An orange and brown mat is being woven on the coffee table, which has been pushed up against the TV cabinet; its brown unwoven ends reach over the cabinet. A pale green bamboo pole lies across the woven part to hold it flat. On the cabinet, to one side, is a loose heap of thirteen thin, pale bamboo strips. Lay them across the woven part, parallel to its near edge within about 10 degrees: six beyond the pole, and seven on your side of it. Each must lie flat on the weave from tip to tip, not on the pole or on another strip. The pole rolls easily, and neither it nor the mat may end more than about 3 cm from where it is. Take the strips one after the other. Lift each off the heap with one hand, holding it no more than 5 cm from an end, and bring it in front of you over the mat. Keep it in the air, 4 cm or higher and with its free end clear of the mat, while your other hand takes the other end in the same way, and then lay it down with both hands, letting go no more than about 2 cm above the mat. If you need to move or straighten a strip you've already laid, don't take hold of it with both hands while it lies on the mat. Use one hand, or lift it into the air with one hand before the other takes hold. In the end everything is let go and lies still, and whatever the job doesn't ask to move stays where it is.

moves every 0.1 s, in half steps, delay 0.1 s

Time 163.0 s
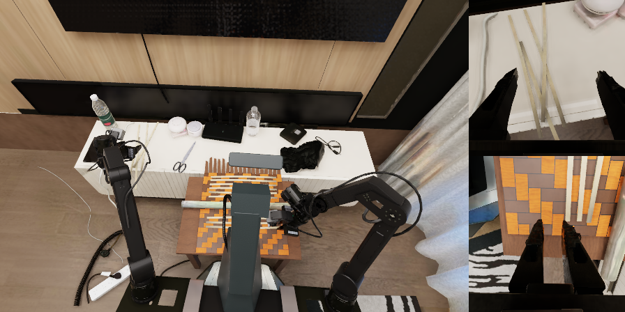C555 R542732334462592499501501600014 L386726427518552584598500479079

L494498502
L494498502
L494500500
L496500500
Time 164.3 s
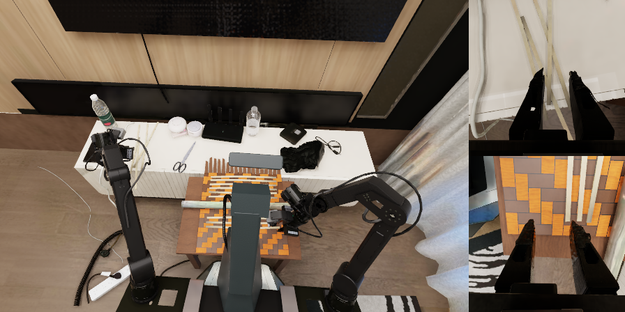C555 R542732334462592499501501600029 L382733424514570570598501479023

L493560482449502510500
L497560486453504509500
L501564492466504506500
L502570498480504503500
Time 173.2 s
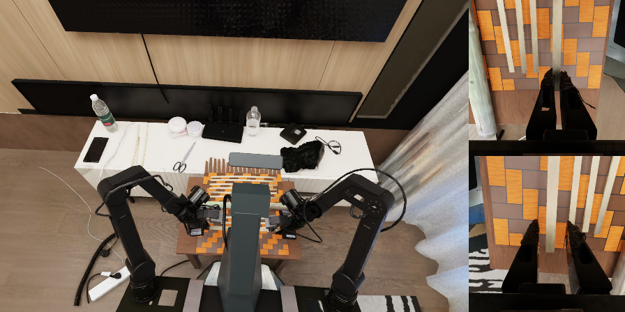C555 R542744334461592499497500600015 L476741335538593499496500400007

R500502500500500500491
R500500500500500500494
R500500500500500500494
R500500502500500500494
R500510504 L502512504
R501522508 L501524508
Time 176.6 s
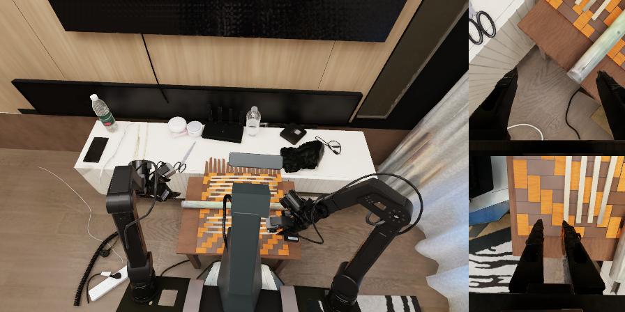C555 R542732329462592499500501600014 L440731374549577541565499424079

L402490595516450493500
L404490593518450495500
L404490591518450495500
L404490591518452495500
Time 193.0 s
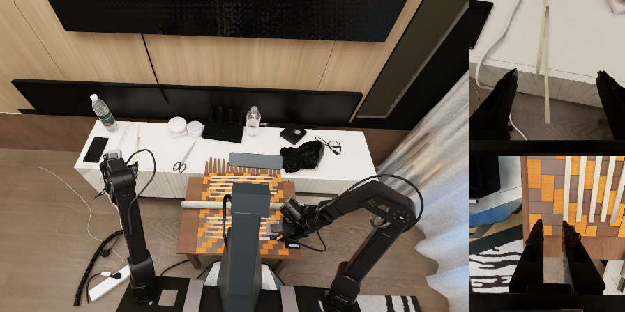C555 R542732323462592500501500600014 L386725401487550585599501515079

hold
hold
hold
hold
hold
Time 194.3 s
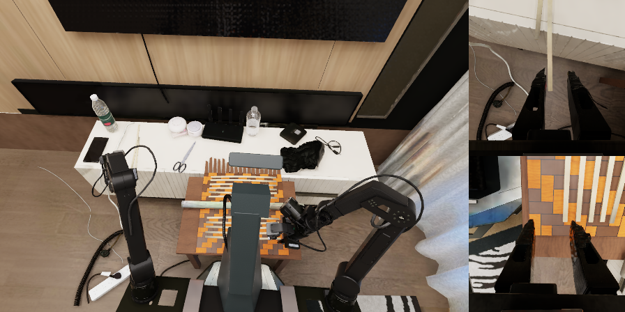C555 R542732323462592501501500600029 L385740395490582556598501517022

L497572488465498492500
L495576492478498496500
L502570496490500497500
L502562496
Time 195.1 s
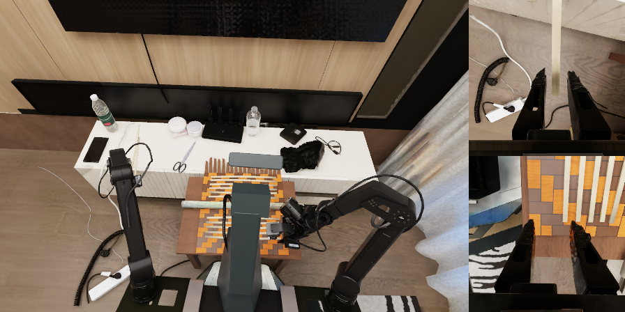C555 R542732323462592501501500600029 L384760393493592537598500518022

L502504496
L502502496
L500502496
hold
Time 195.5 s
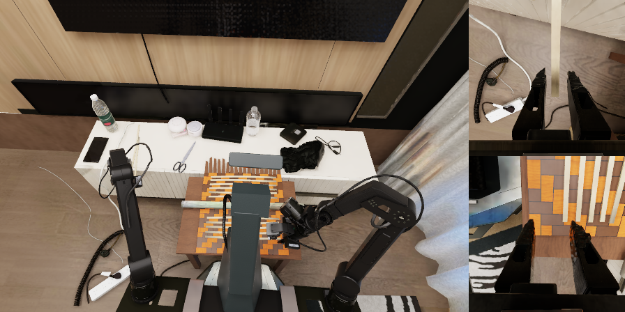C555 R542732323462592501501500600029 L385761393493593537598500518022

hold
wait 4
L500500500500500500479
L500500500500500500479
L500500500500500500491
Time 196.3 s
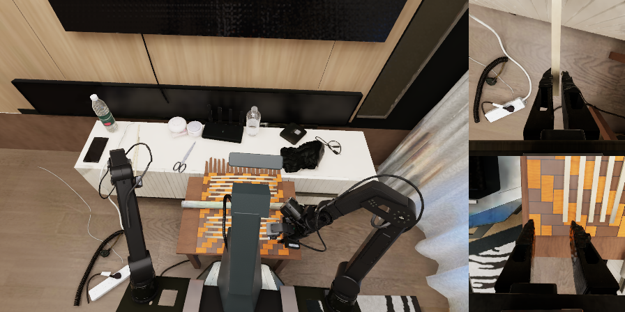C555 R542732323462592501501500600029 L385761393493593537598500518010

L500500500500500500494
L500500500500500500494
L500500500500500500494
L500488500
L500476500
L502450500
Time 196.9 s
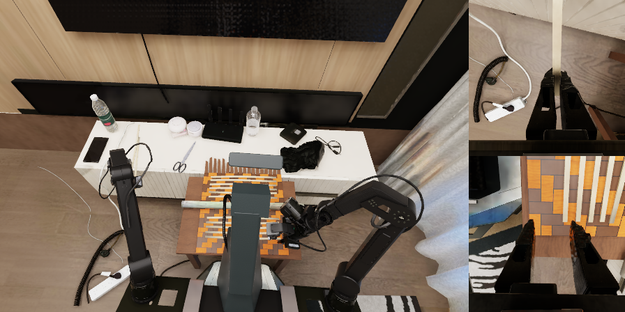C555 R542732323462592501501500600029 L385761392493593536598500518007

L502428502
L514404495504506502494
L529394484504508502494
L568426469504524502494
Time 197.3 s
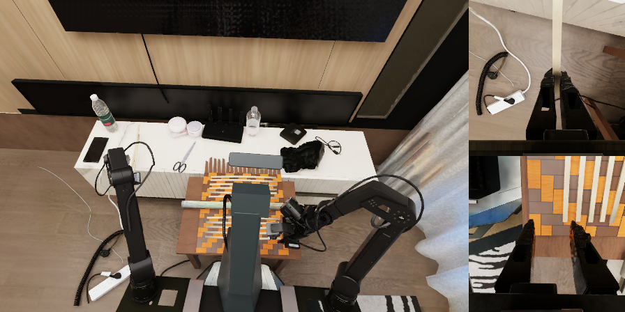C555 R542732323462592501501500600029 L388748390495593536599499517007

L599464461504538502494
L620494463498548498494
L619500476498554498494
L610496494500556500494
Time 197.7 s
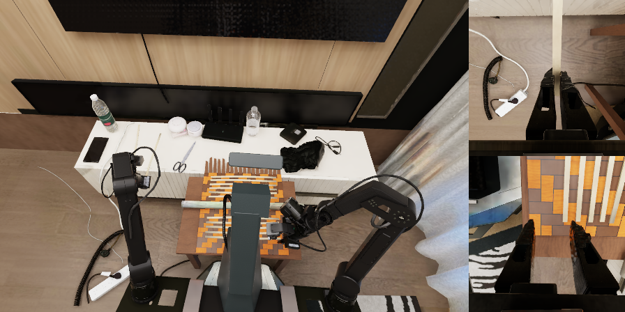C555 R542732323462592501501500600029 L405742384504593537600500490007

L606494503502558500494
L603496483502558498494
L597496461500556498494
L590496436500554500494
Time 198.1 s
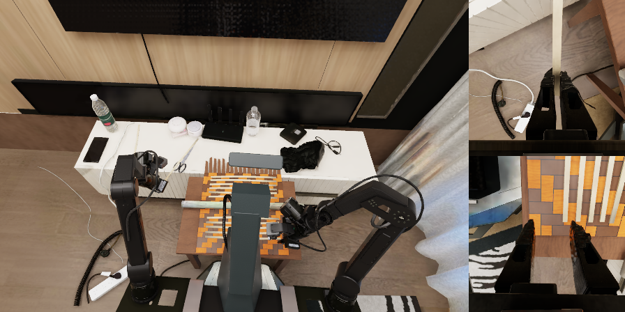C555 R542732323462592501501500600029 L425742382518593534588500453007

L587496424500554500494
L584496412500552498494
L584496408500552498494
L583498402500550498494
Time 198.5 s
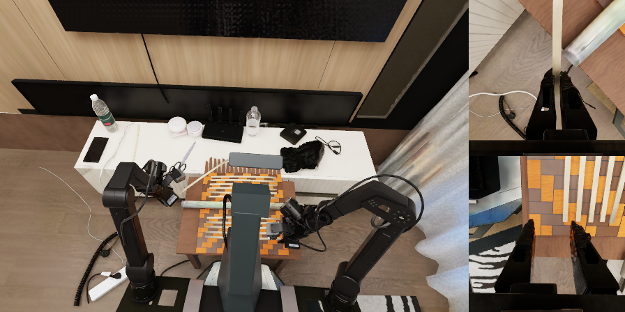C555 R542732323462592501501500600029 L442742367528593524565500424007

L583498400500550498494
L583496398500550498494
L585496398500550498494
L585496400500548498494
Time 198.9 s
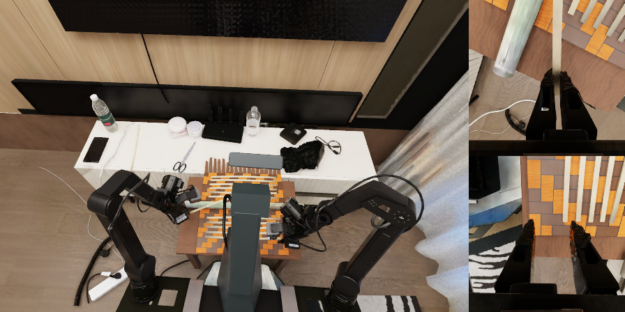C555 R542732323462592501501500600029 L457742348534593514537500407007

L581496402500544496494
L570498415500538496494
L559500426500534498494
L544500447500524500494
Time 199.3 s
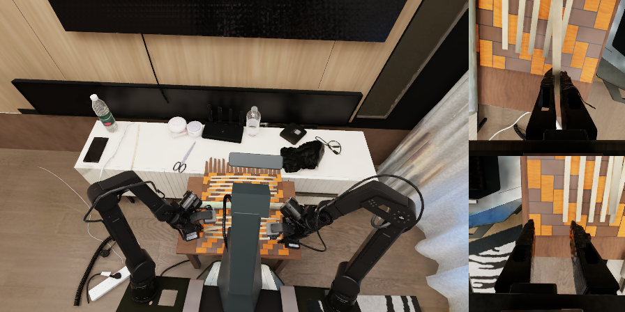C555 R542732323462592501501500600029 L471741331537593505513501401007

L533500460498518500494
L519498479500510500494
L508498493
L504498502
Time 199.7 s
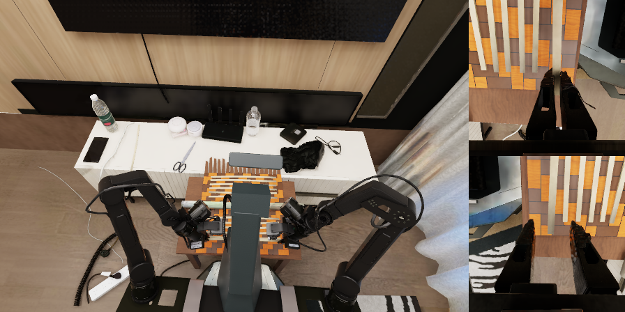C555 R542732323462592501501500600029 L476741324537593501502500400007

hold
hold
R498514500500500500492
R498530500498502502492
R500548498498502500495
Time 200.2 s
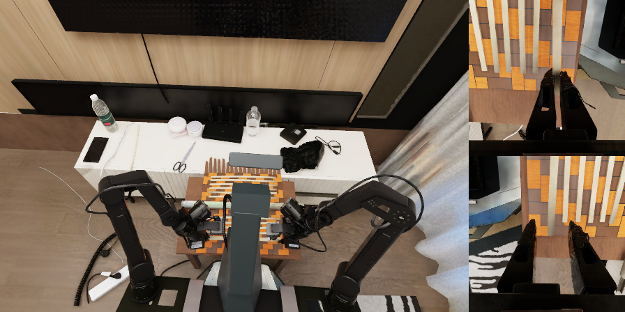C555 R541733323461592501502500600024 L476741324537593501502500400007

R504562498498504498500
R504554496
R506542496
R504522496
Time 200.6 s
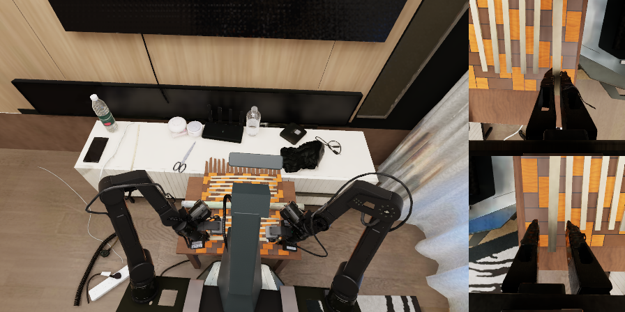C555 R541741323460592502503500600022 L476741324537593501502500400007

R502512498
R502504498
R500504500
hold
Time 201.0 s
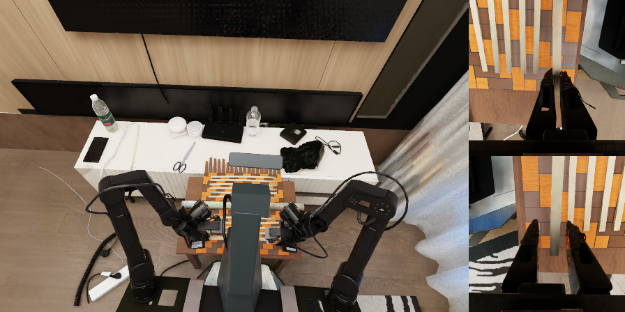C555 R541743323461592501503500600022 L476741324537593501502500400007

R500502500500500500478
R500502500500500500478
R500502500500500500491
R500502500500500500493
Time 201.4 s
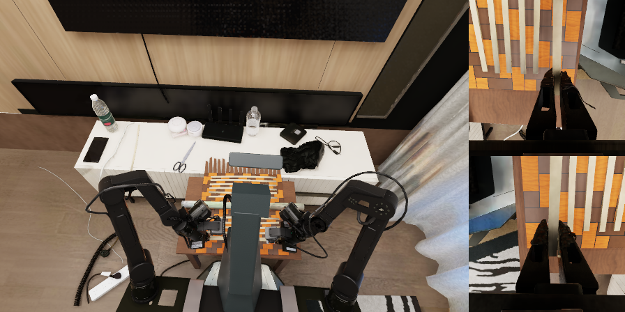C555 R541743323461592501503500600007 L476741324537593501502500400007

R500500500500500500493
R500500500500500500493
R500510502 L500512502
R500522504500500498493 L500524504500500498494
R500540506 L502544506
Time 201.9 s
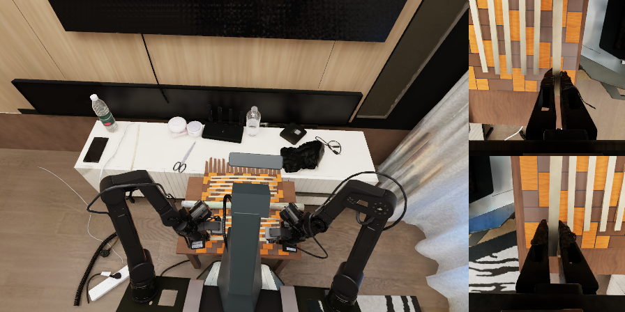C555 R542744323461592502504500600007 L477742324538593501502501400007

R498552504 L500556506
R500554502 L500556502498500498494
R500548498 L500546500
R500534498 L500532498
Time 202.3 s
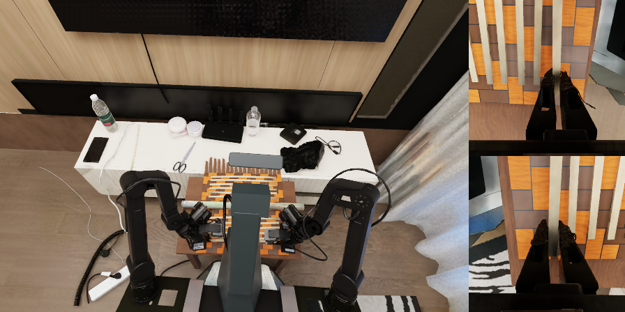C555 R542753324462592502504500600007 L477752325538592501502501400007

R500524498 L500522498
R498512500 L500512498
R498506500 L500504500
hold
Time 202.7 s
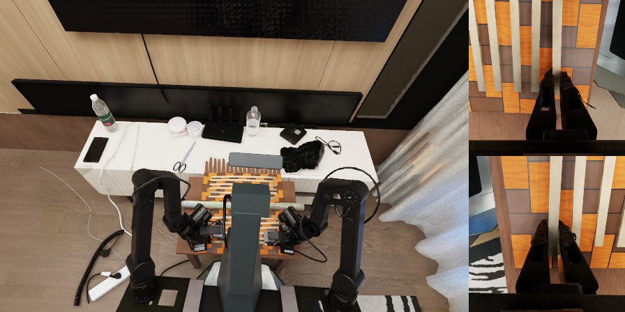C555 R542757324462593501504500600007 L477756325538592501502500400007

hold
hold
hold
hold
R498496500500500498514 L500494500500500498540
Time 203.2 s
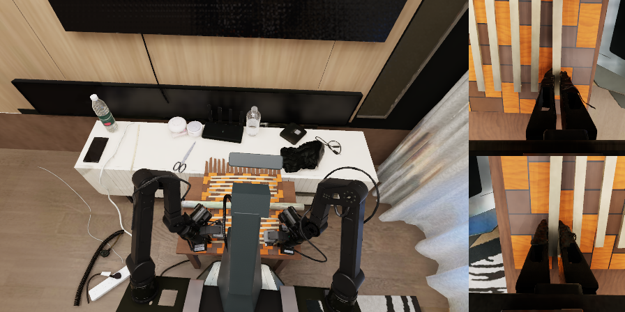C555 R542757324462592501504500600007 L477756325539592501502500400007

R498492500500500498507 L500490500500500500540
R498472502 L496474502500500500540
R500452506 L496462502500500500540
R509412513 L489428513502498498531
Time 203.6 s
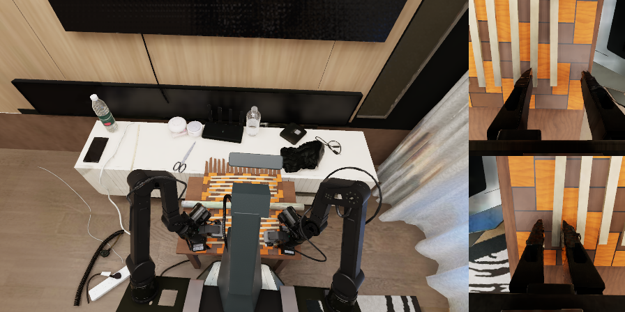C555 R543755323464593498503503600014 L476753325539592500502499400056

R517382519506500506500 L477402518502496498517
R502384502509500507500 L450414554505480490505
R483400481509500507500 L428440581507466483500
R476438466505494508500 L404468595505452488500
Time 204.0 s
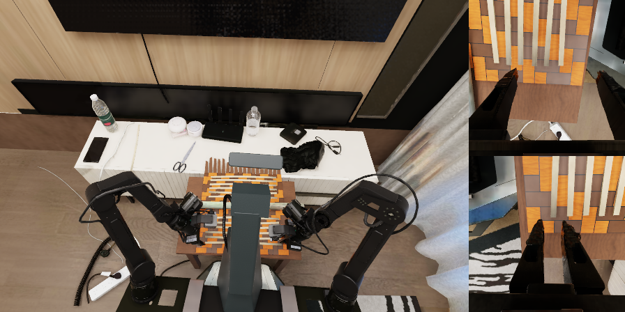C555 R545738322465594499504503600014 L471738331544590503507499400080

R474464468505492508500 L400478593503450490500
R487484483504496504500 L399484597507450489500
R493492492 L396488596507450491500
L394490594507448491500
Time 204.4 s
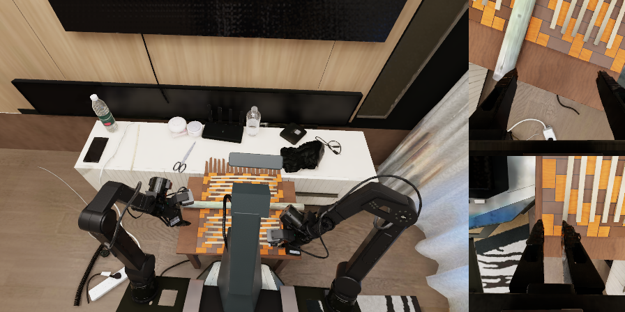C555 R542732318462592500501501600014 L454733348551584519536500407080

L396492594505450492500
L398494591505452492500
L400494591507454491500
L400494591509454491500
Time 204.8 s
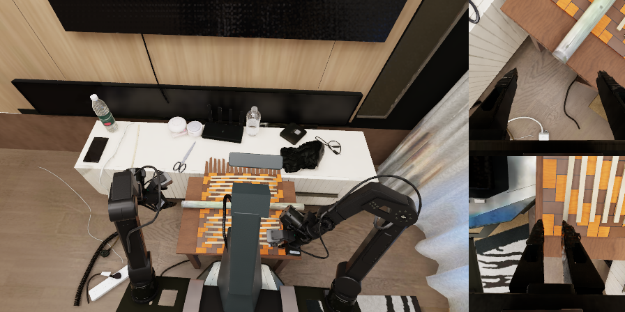C555 R542732317462592500501501600014 L438731364549579537560500420080

L402494591511454491500
L402494589514456493500
L404494587514456493500
L404496589514456493500
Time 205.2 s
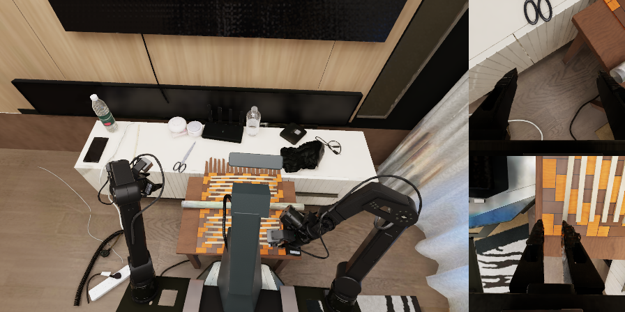C555 R542732318462592500501500600014 L417729384538571560584500446080

L404496589516458495500
L404496589516458497500
L404496587516456499500
L410496585516460499500
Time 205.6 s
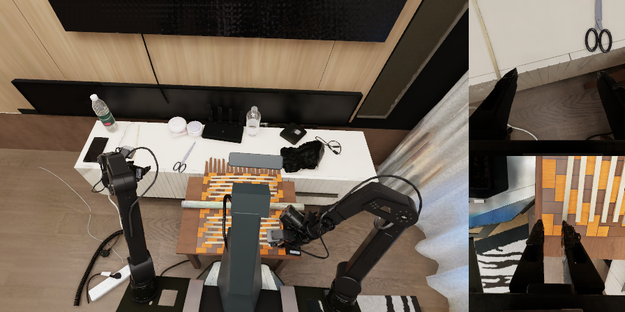C555 R542732318462592500501500600014 L399727402520562576597499475080

L415496580516462499500
L427498569512468501500
L442498558510474501500
L457498543508480499500
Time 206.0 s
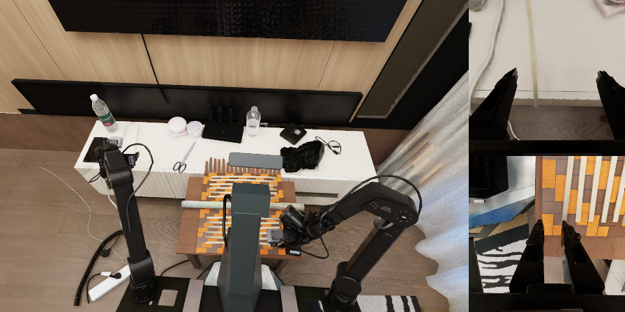C555 R542732318462592500501500600014 L383726416500554584600501500080

L468500532506486500500
L485502517502492500500
L497502508
L502502502
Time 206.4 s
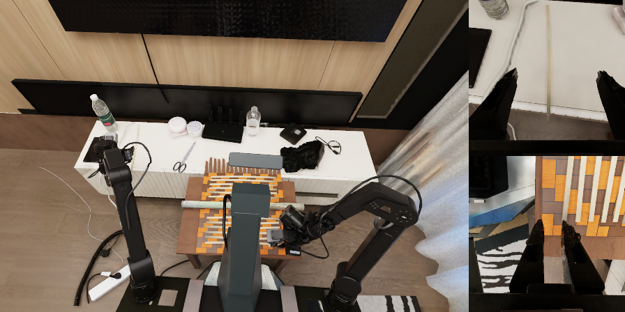C555 R542732318462592500501500600014 L377725421493551586600501508080

hold
hold
hold
hold
hold
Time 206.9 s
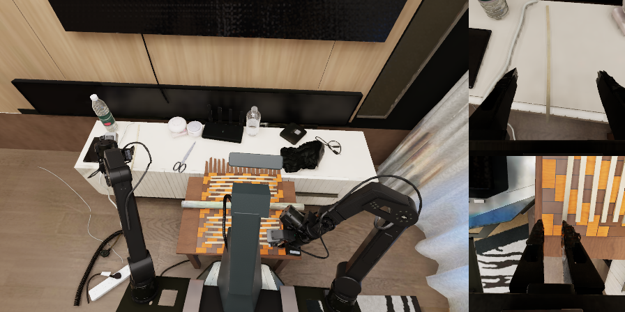C555 R542732318462592500501500600014 L378725422492551586600501508080

hold
hold
R500500500500500498516 L500508498492500499460
R500500500500500500516 L498516496486500499460
R500502498498498500509 L497530490472502498460
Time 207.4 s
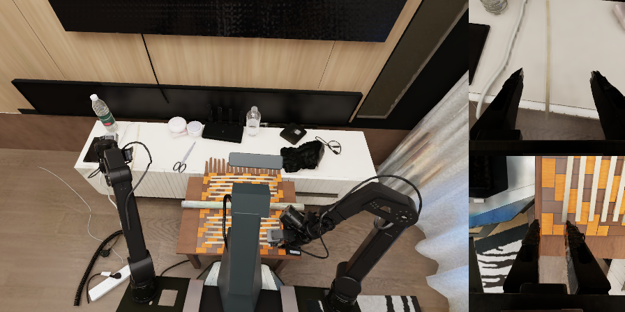C555 R542732318462593500501500600024 L377727421492554584600500509058

L497542486462502497474
L495554484452502495486
L495564484446502496495
L495568484445502494500
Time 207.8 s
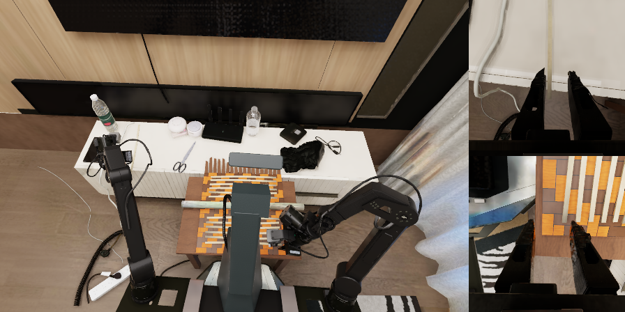C555 R542732318462592500501501600029 L377736418494576565600501508022

L495566486452502495500
L493568492468502496500
L498574498480502497500
L500570498488502499500
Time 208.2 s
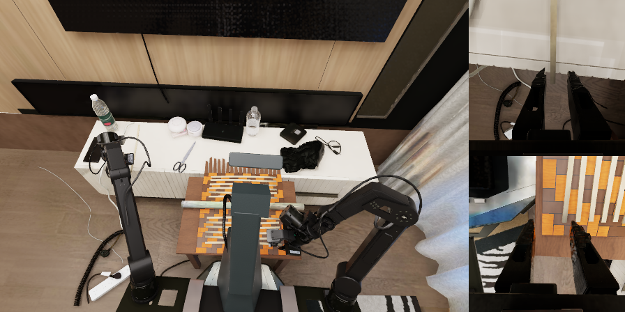C555 R542732318462592500501501600029 L376749415497591541600500507022

L502562498
L500542498
L498528500
L500518496
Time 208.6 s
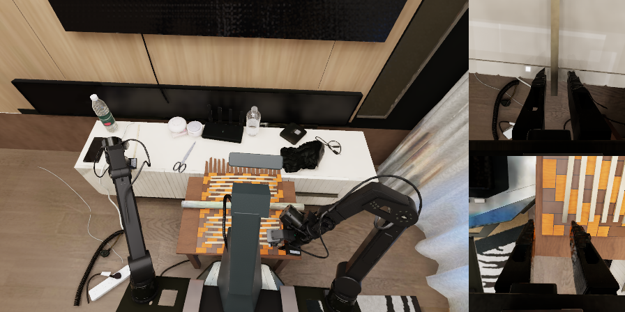C555 R542732318462592500501501600029 L376759415498593537600500506022

L500510496
L500506496
L500506496
L500506496
L500506496
L502506496
L502506496
L500506496
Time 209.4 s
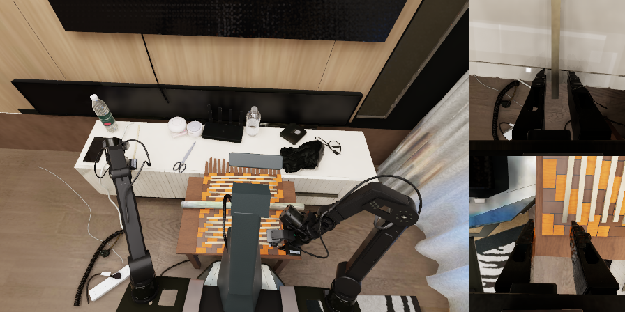C555 R542732318462593500501501600029 L376760415497593538600500506022

L500506496
L500504498500500500479
L500504498500500500479
L500504496498498500491
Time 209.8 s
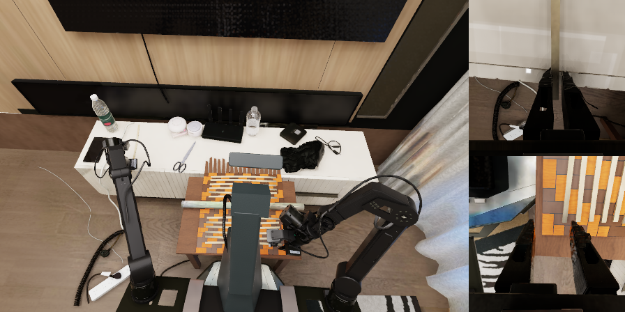C555 R542732318462593500501501600029 L376760416497592539600500506008

L500504496498498500494
L500504496498500500494
L500504496498500500494
L500492496
L502478496
L501450488
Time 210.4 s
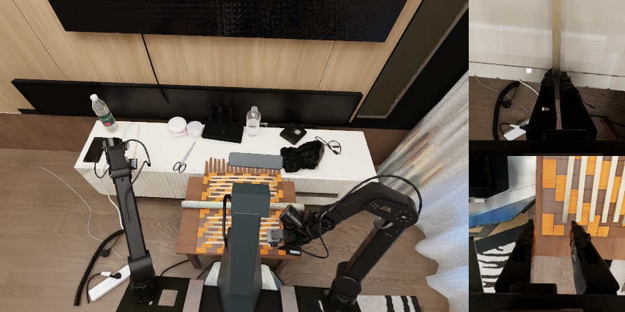C555 R542732318462593500501501600029 L376760416497592538600501506007

L501422488
L504398470508504501494
L502386448510506503494
L515418407508514503494
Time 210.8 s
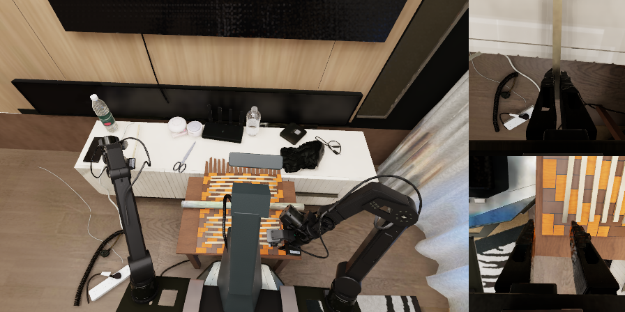C555 R542732318462593500501501600029 L378750408499594535600499504007

L528452384506524502494
L569480399502534500494
L599488431502540500494
L627484477506548500494
